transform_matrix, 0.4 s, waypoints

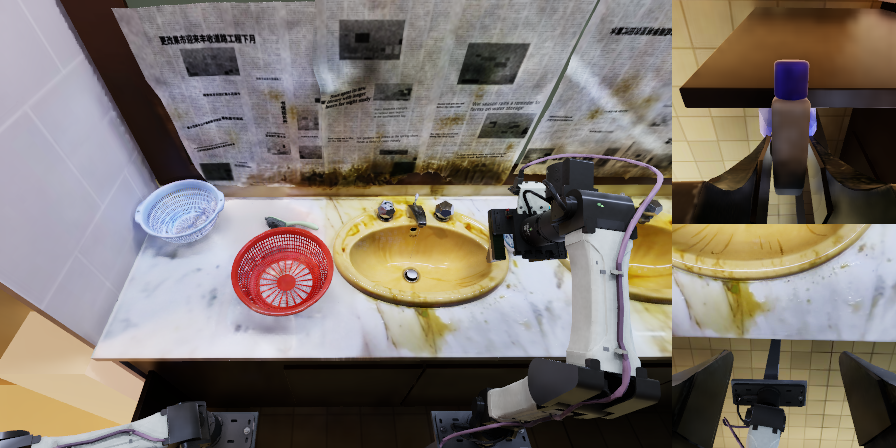R 276 -352 306, 48 2 -88, 2 -100 -1, 87. L -108 596 -228, 2 25 -97, 100 2 2, 28. Camera -129 30 888, 65 -1 -76, -1 -100 1
right matrix: 0.878 0.019 0.479 0.276 0.011 -1.000 0.019 -0.352 0.479 -0.012 -0.878 0.306; gripper: 0.087
left matrix: -0.027 1.000 0.017 -0.108 0.968 0.022 0.249 0.596 0.248 0.023 -0.968 -0.228; gripper: 0.028

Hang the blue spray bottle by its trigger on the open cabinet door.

left matrix: -0.013 1.000 -0.007 -0.111 0.950 0.014 0.311 0.595 0.311 -0.002 -0.950 -0.240; gripper: 0.000
